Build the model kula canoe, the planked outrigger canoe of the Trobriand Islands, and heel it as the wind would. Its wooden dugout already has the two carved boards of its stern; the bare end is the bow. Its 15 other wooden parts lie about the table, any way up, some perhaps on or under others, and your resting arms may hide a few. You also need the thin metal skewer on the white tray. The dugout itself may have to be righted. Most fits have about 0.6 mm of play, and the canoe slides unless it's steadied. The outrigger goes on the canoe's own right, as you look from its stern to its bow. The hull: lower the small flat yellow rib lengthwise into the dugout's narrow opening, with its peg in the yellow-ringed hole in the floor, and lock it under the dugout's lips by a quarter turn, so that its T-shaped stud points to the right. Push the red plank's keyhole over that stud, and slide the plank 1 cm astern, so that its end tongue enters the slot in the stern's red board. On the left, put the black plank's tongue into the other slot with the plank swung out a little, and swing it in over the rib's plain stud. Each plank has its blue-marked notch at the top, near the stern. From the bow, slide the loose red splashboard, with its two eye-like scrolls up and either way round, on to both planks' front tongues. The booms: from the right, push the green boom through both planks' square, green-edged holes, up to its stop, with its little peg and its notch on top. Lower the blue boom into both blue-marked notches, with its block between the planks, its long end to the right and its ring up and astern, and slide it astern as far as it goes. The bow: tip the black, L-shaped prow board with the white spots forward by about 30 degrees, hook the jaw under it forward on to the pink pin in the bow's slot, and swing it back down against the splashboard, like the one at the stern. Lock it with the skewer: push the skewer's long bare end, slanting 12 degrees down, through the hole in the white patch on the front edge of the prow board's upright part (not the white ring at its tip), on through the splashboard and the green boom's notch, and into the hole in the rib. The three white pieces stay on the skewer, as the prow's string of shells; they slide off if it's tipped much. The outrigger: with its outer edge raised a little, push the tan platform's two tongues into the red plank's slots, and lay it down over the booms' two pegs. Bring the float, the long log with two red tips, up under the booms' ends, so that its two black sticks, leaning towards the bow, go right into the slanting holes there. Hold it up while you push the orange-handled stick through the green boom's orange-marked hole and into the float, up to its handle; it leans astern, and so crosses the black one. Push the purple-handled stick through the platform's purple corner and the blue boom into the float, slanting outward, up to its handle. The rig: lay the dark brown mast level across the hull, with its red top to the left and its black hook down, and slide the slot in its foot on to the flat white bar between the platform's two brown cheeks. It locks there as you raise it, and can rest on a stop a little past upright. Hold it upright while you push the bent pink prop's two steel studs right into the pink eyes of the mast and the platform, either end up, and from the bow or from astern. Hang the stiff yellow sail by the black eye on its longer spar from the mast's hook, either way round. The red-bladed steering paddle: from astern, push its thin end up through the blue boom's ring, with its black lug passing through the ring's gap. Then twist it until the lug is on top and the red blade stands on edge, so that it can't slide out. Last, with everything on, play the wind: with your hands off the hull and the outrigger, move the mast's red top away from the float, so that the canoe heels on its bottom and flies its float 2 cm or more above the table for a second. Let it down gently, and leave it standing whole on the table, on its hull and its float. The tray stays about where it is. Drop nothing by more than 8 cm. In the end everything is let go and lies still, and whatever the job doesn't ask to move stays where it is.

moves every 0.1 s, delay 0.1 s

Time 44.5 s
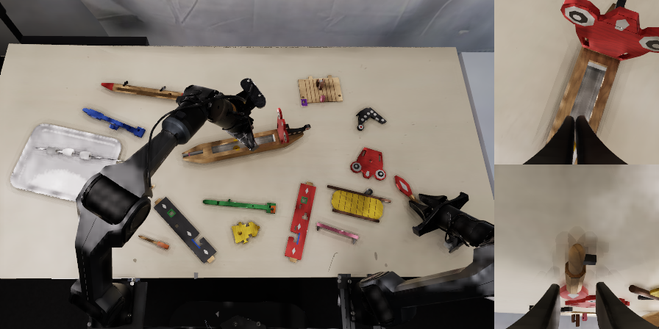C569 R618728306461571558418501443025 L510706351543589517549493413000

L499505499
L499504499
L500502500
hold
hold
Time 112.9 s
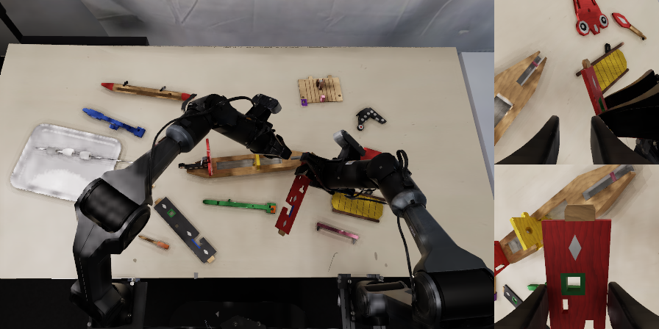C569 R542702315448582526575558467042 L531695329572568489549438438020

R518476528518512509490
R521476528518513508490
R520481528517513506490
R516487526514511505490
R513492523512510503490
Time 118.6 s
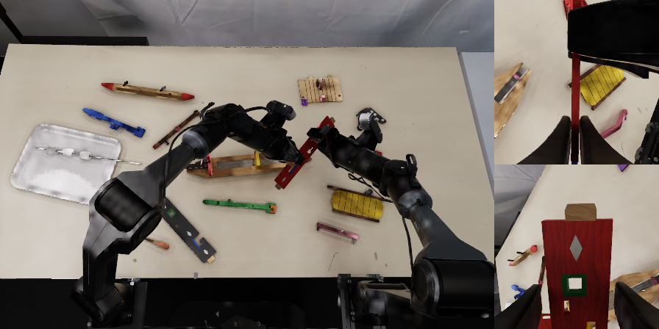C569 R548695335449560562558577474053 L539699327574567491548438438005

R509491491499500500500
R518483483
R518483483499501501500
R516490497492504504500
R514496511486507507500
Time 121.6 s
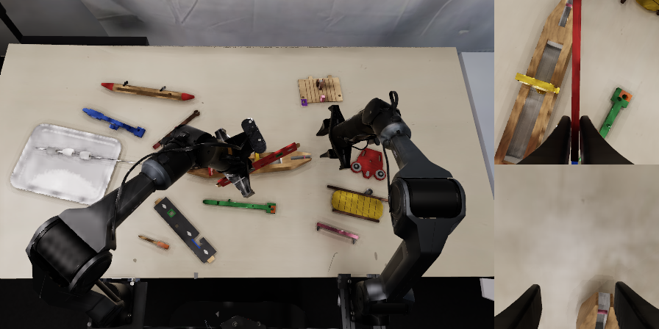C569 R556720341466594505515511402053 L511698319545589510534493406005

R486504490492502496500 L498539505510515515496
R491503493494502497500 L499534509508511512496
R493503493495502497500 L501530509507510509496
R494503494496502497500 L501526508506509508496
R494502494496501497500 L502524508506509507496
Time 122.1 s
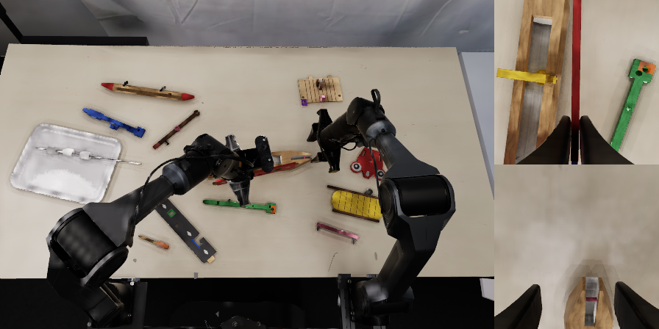C569 R551721338470595498514502401053 L510709319531594512518506402005

R495502495496501498500 L502521507505508506496
R497502495497501498500 L502517507505507505496
R499502497 L502512505504505504496
R498502496498501498500 L502507504503504502496
R496502495497502497500 L503504504503503501496
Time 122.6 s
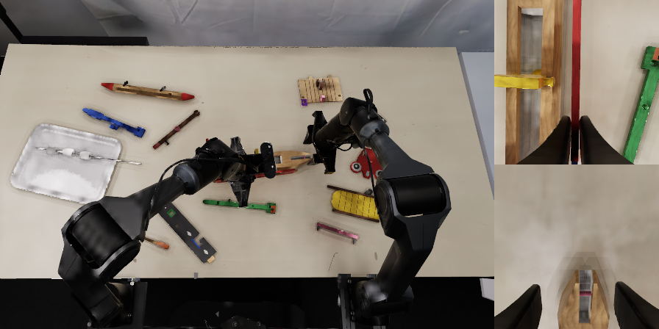C569 R548721336472596495514499401053 L510716321526596513511510401005

R494502494496502497500 L503502504503502500496
R494502493496502497500 L503502504
R496502494496501497500 L502503503
R498502496497501498500 L501503502
R500502498 L501502501
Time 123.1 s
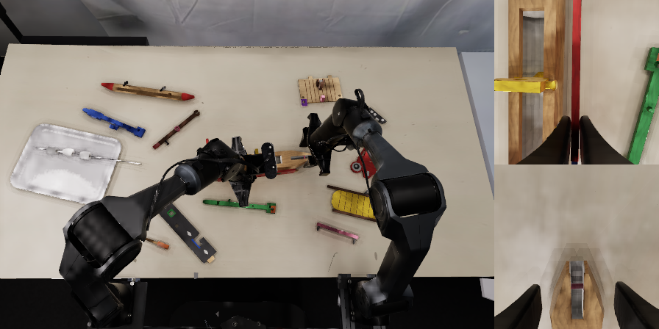C569 R546721334475596491513494401053 L511716321526596514509512401005

R501501499
R502501499
R502501499
R502501499
hold
hold
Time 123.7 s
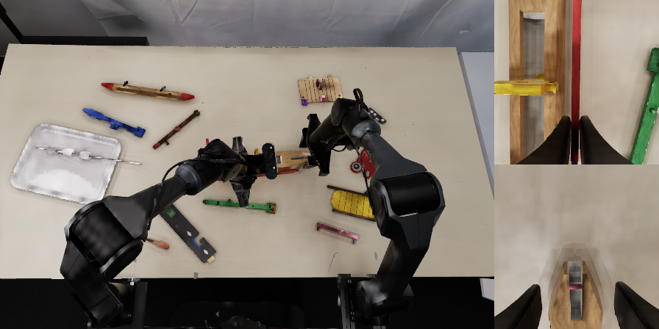C569 R546722334476597490513493401053 L511716322526595515509513401005

hold
hold
R497503501502500501500 L499501502
R494506502504501501500 L498501505
R493507502504501501500 L498501506500500501496
R493508502504501501500 L498501507
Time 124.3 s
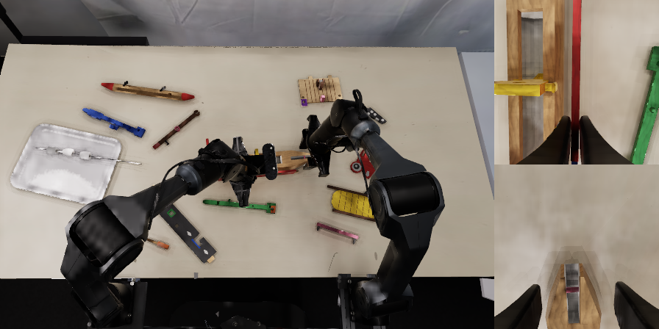C569 R546723334476597490513493401053 L511717321525596514507513401005

R494508502 L498500508
R495509501 L497500509501499501496
R496508500 L498499507
R497507500 L498498505
R497507500 L498498504
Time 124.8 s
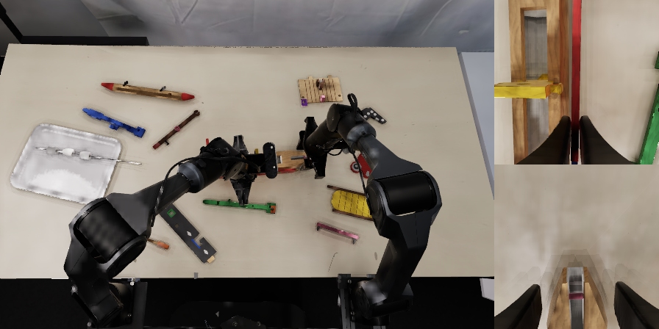C569 R544725334476597493512496401053 L511718323524596515506514401005

R497506500 L499498503
R497504500 L499498503
R497503500 L499498503
R498502500 L498498503
R498502500 L498499502
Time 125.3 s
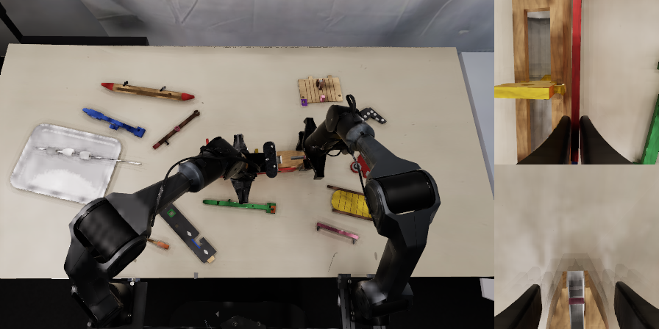C569 R544726334476597493512496401053 L511717324525596516506514401005

R498502500
R498502500500500501460
R499501500500500501460
R499500500500500500462
R500500500500500500466
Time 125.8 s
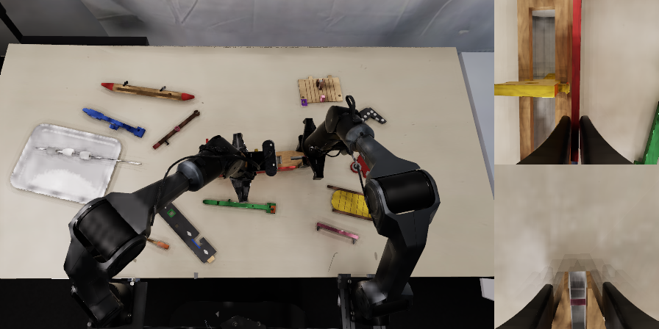C569 R543727334475597493512496401034 L511717324524596516507514401005

R500500500500500500466
R500500500500500500466
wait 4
L500500501
L500500502
L500500503
L499500504
L499500504
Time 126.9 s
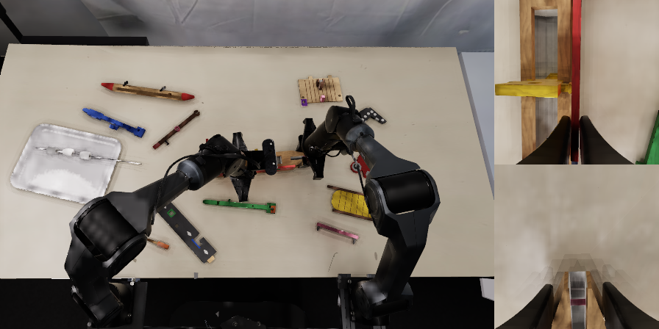C569 R543727334475597493512496401034 L511717325524596516508514401005

L499500504500500500496
L500500503
L500500503
L500500503
L500500503
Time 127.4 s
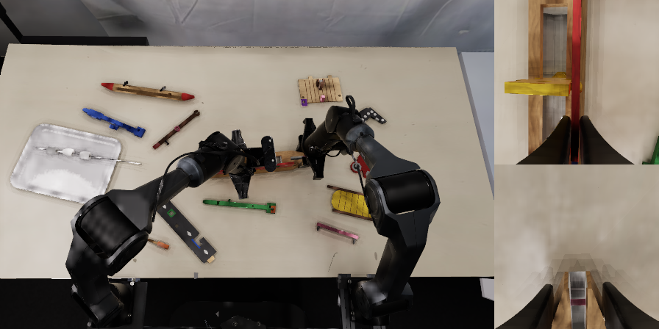C569 R543727334475597493512496401034 L510717327524596516509514401005

hold
hold
hold
hold
L499500500
L497500500
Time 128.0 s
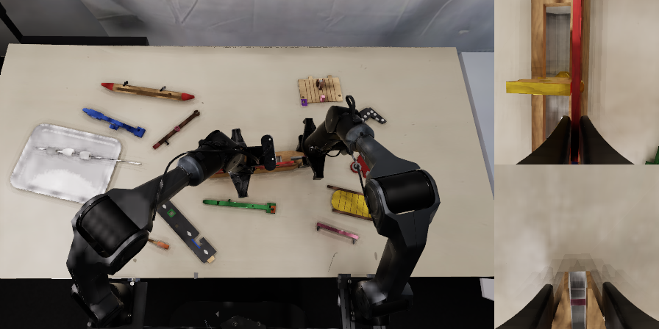C569 R543727334475597493512496401034 L510717327524596516509514401005

L495500499
L493500499
L492500499
L491500499
L491500499
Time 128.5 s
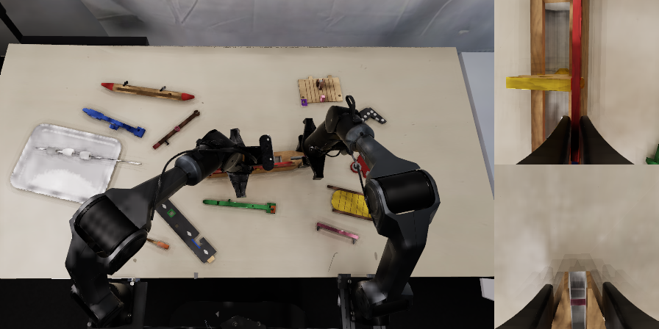C569 R543727334475597493512496401034 L509717327524596515508513401005

L491500499
L493500499
L495500499
L496500499
L497500499
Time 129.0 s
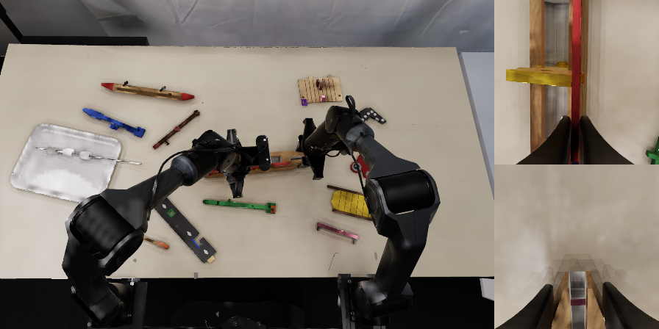C569 R543727334475597493512496401034 L507717327524596515508514401005

L497500499
L497500499
L497500500
L498500500
hold
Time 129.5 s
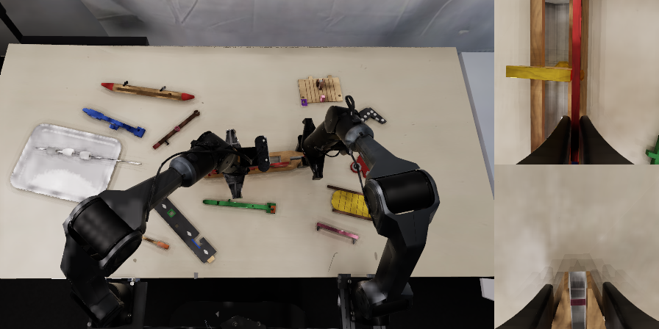C569 R543727334475597493512496401034 L507717327525596516508514401005

hold
R501500500500500500514 L499500500499500500514
R501500500500500500511 L499500500499500500513
R501500500500500500509 L499500500499500500508
L504500497
L505500497
L504500498
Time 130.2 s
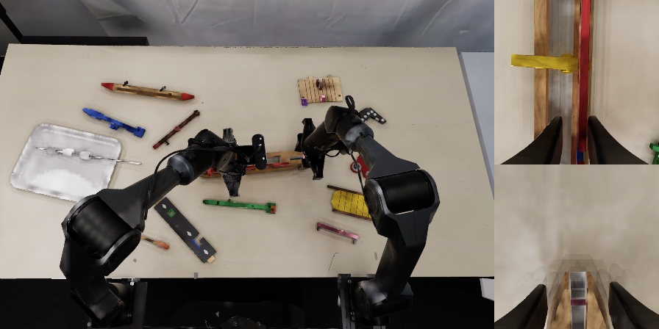C569 R543727334475597493513497401044 L505718328524596515509513401016

R504486499500500500500 L501491497
R508472499 L499483495
R504467493503491499500 L496476494
R498468487506484498500 L495473494
R493473483508478498500 L498481497
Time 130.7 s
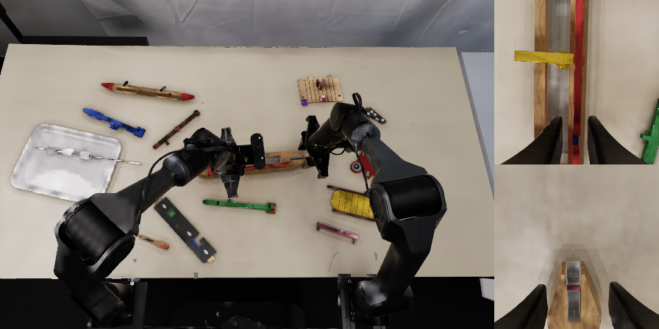C569 R545721333475597494516498401044 L504713326524596514509513401016

R490479478508475498500 L500489500
R490482476508474497500 L501495502
R490482476508474497500 L501497502
R492483477509475497500 L502497503
R492483477509475497500 L502497503
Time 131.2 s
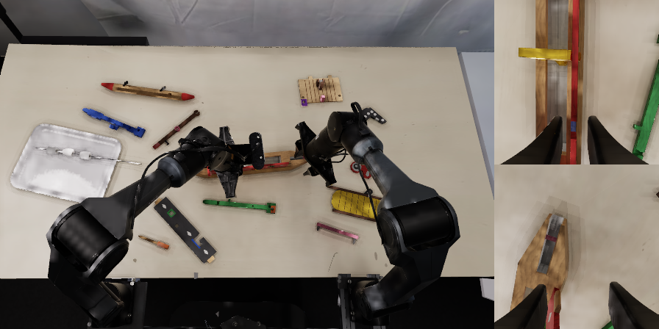C569 R542713325479598497546507412044 L503710325524596514509512401016

R493484477509474497505 L501497502
R493485478509474497505 L501499501
R494486478509474497500 L500499501
R495486478509475498500
R495488478509475498500
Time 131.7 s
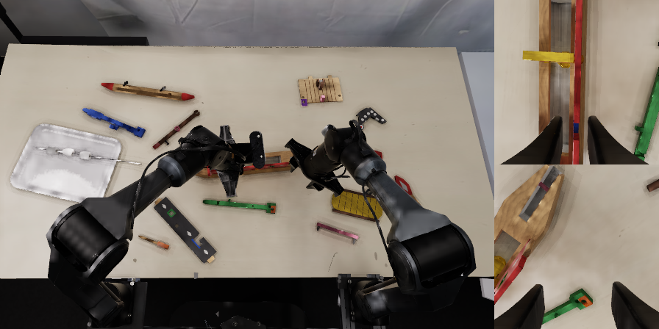C569 R540708314483599500574513434049 L504709325525596515509513401016

R495489479509475497500
R491494477508474497500
R489498475506474496500
R484506472503475495500
R480512470500476495500
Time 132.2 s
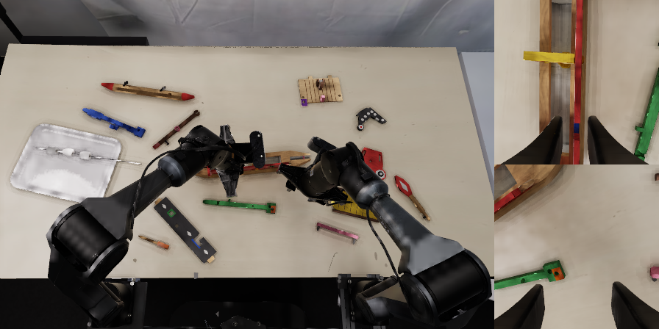C569 R538707304486599502592513463049 L504709325525596515509513401016

R484510478500483496500
R484513478499486496505
R482518477497488494505
R480523473495488493500
R485517480496492495500
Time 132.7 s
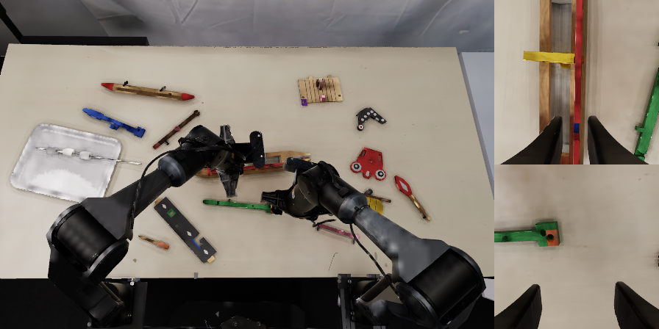C569 R532712293494600496599506486053 L504709325525596515509513401016

R486517478496492495500
R485519475496491494500
R485521472496490493500
R481518470497490495500
R478515469498490497500
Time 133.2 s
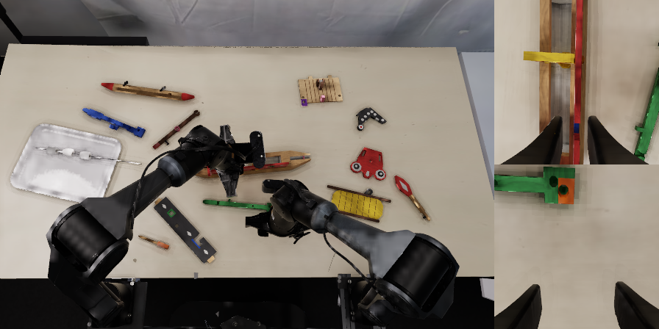C569 R525720282503599488600497499053 L504709325525596515509513401016

R478511472499491498500
R474504473500492502500
R468497474500493506500
R465494477500494508500
R462489478500493510505
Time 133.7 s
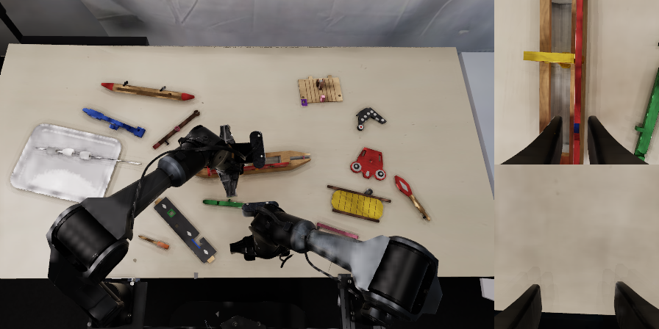C569 R517723271505599488599496513053 L504709325525596515509513401016

R460486478501492511505
R458484477501492512500
R468487484500494509500
R465488491502489507500
R460489496504483506500
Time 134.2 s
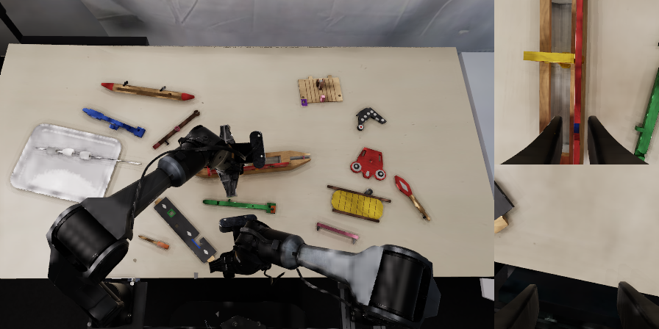C569 R504720263495599488597508523057 L504709325525596515509513401016

R459493503506478503500
R464497510507476499500
R472501514508477496500
R478503515507479495500
R483502512506482496500
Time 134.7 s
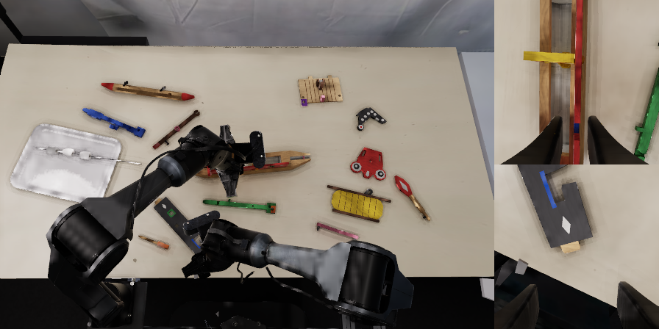C569 R489719267495600494587507548057 L504709325525596515509513401016

R489501507504488497500
R491500505504490498500
R491500505504491498500
R490500505504491498500
R491500504503492498500
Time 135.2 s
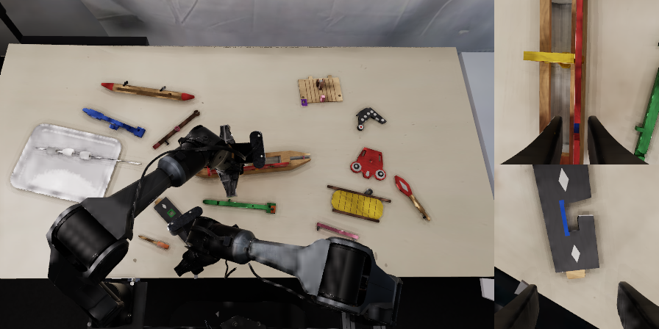C569 R485720271499600499579501561057 L504709325525596515509513401016

R492499504503492498500
R492499504503492498500
R491499504503492498500
R493499502502494499500
R496498500501496499500
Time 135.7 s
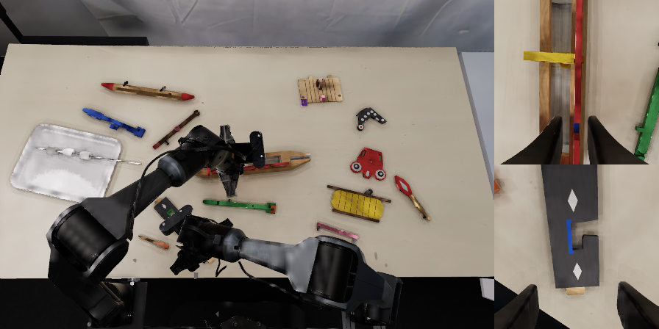C569 R482721274501600503574497567057 L504709325525596515509513401016

R497498498
R497497498
R497497498
R498497498
R498498498
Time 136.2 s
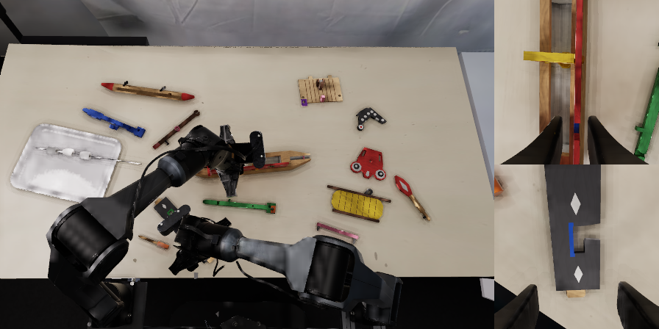C569 R481721274502600503573496569057 L504709325525596515509513401016

hold
hold
hold
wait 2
R501511501
R501522502
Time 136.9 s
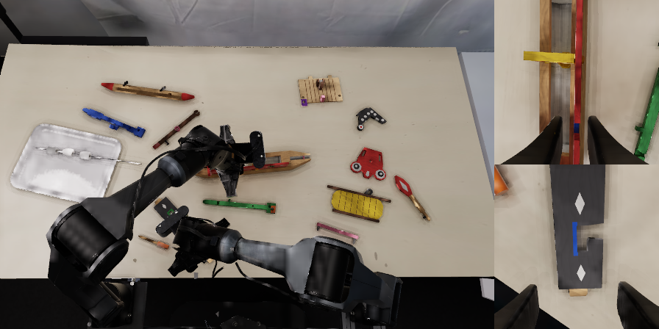C569 R481721273502600503572496569057 L504709325525596515509513401016

R501520502
R501520502
R500519502
R499517502
R500514501
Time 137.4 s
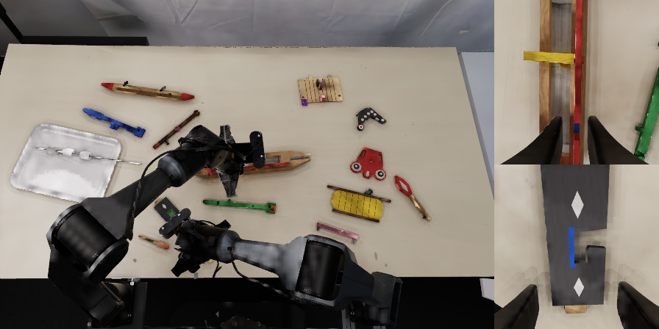C569 R482728274504600503572495570057 L504709325525596515509513401016

R500509501
R500505501
R500503501
R500502500
R501502500
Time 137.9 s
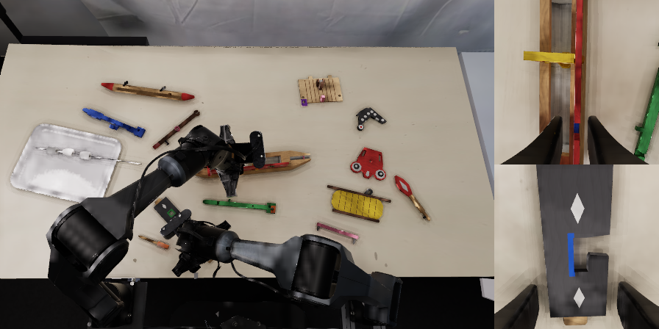C569 R481731274503600503572495570057 L504709325525596515509513401016

R500502500
R500501500500501501460
R500500500500501501460
R500500500499501500460
R501500500499501500460
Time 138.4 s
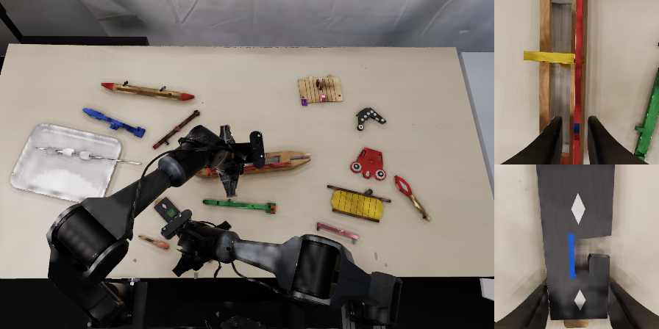C569 R481731274503600503572496570042 L504709325525596515509513401016

R501500500500501500460
R501500501500500500460
R501488500
R501476500
R501478500
R499482501
R498489501
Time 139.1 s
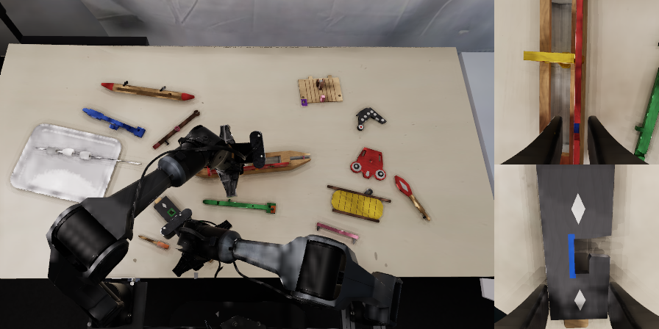C569 R482728274503600503572496570042 L504709325525596515509513401016

R498491501
R497491501
R497491501
R498493501
R498496501
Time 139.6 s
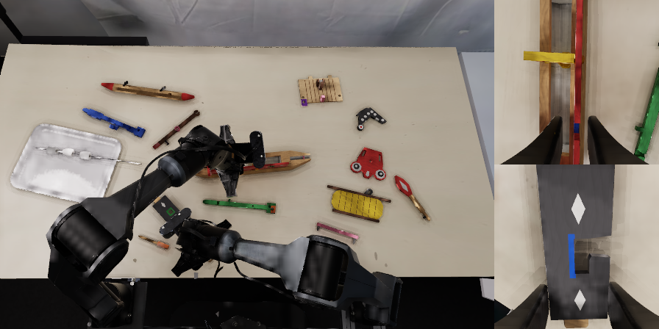C569 R482726274503600503572496570042 L504709325525596515509513401016

R499498501
hold
hold
hold
L487484510503494497500
L474467519506487494500
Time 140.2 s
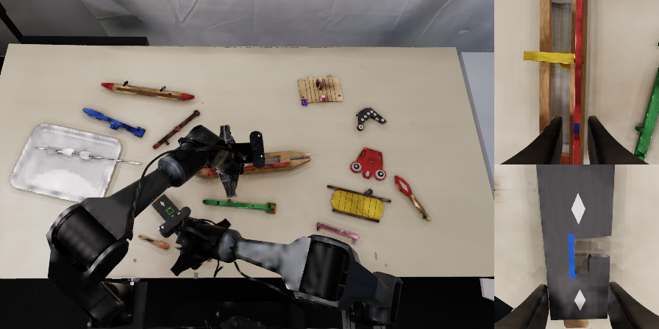C569 R481725274502600503572496570042 L504708326525596515509513401016

L463455524507481491500
L457453524507479491500
L455455519507479491500
L453457515507480492500
L452458511507480492500
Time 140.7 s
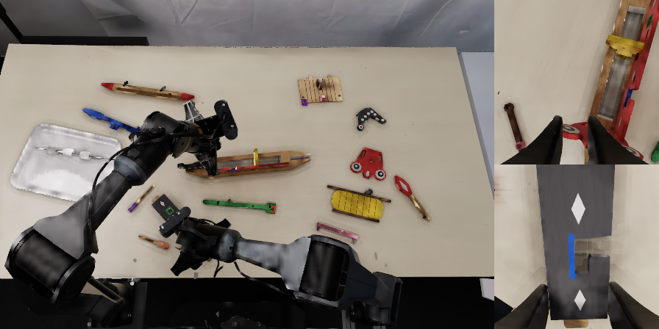C569 R481725274502600503572496570042 L489688336531589534536522409016

L451458508507480492500
L451459504508480492500
L450460502508480491500
L450463498508480491500
L450464495508480492500
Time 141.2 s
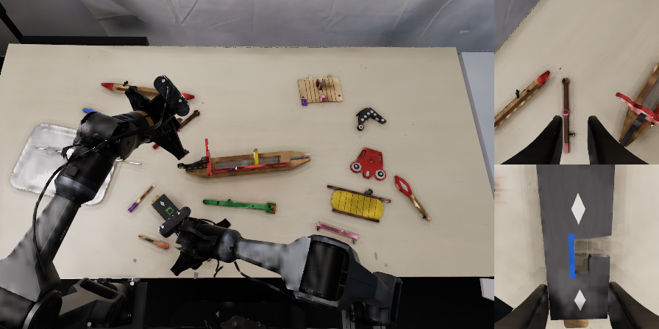C569 R481725274502600503572496570042 L468667340529579554563527427016

L454472492506481493500
L457479491505482493500
L464488492503485495500
L464495491501484495500
L461499490500483495500
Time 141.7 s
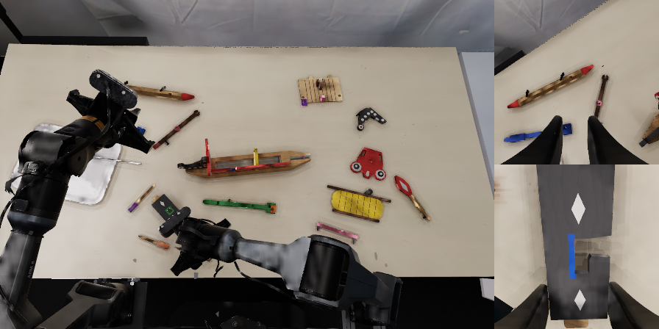C569 R481725274502600503572496570042 L449655337521571568582525449016

L467502491500485495500
L466508491498485495500
L464513490497483495500
L470513492497486496500
L472519491495486495500
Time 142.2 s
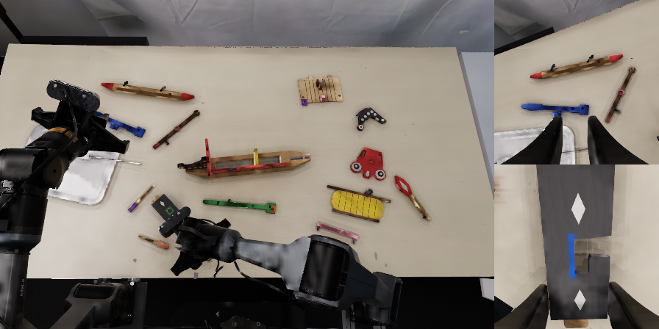C569 R481725274502600503572496570042 L433655333509570571593519469016

L470524490493485495500
L473523490494487496500
L474525489493486496500
L473528487493485495500
L476525488493486495500
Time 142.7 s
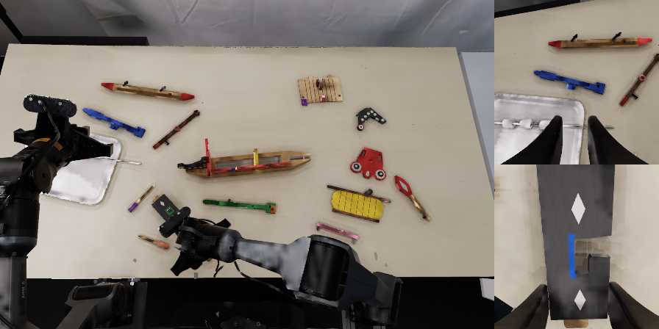C569 R481725274502600503572496570042 L421663329500575566599512487016

L475527486493486495500
L474528484493485495500
L478526485493487496500
L478526483493486495500
L477528480493485495500
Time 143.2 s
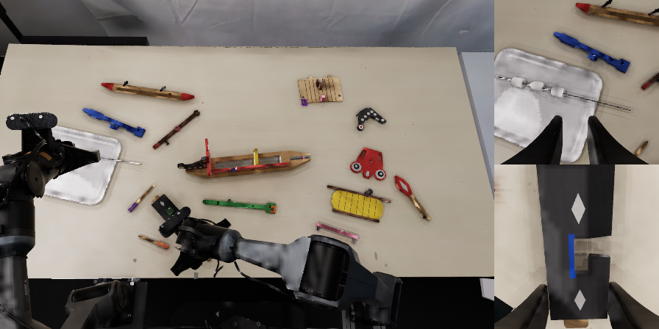C569 R481725274502600503572496570042 L410673323492581558600505507016

L481525482494487495500
L482525481494487495500
L483523481494487495500
L485523481494487495500
L490517486495491497500
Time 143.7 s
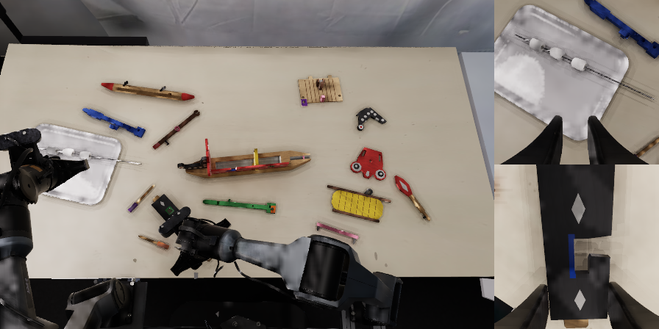C569 R481725274502600503572496570042 L402682315487586549596499527016

L492515487496492497500
L493514488496493498500
L493514488496493497500
L494513489497494498500
L495512490497495498500
